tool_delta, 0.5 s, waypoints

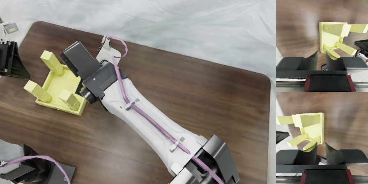R -155 577 232, -28 85 44, 88 42 -24, 28. L -373 580 293, 48 85 22, 87 -43 -24, 28. Camera 683, 0 93 37, 100 0 0

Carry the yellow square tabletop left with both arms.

done
